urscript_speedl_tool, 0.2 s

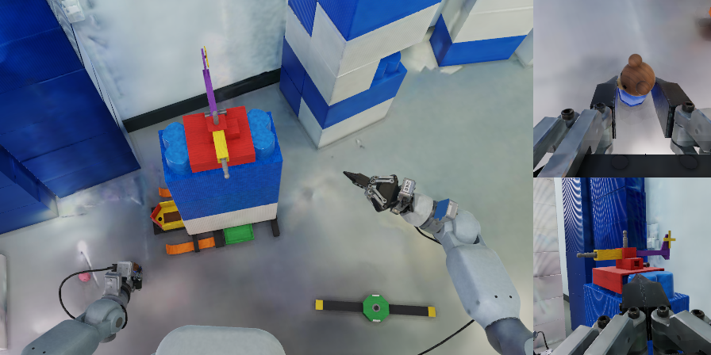R 204 989 437, -90 -24 37, 40 -6 92, 0. L -388 1517 332, 3 79 61, 100 0 -5, 26. Camera 1570, 2 92 40, 100 -2 0

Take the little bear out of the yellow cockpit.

speedl(in_tool([0.000, 0.000, 0.000, 0.00, 0.00, 0.00]), a=5) # right
rq_move(255) # right
speedl(in_tool([-0.027, -0.003, 0.020, 0.00, 0.00, -0.01]), a=5) # left
rq_move(225) # left
